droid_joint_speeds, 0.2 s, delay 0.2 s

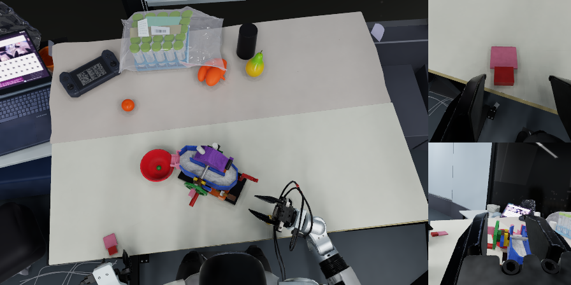R joints 3 -52 13 -23 55 -26 51, 211 -71 198, 31 91 29, 93 -35 13, 32. L joints 66 21 34 -42 -50 13 -3, 90 321 51, 79 30 -54, 38 -92 4, 54. Camera 64 33 1021, 36 0 -93, -1 -100 -1

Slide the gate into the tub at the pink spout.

[0.00, 0.00, 0.00, 0.00, 0.00, 0.00, 0.00, 0.61, 0.01, 0.02, 0.01, 0.01, -0.01, 0.01, 0.00, 0.33]
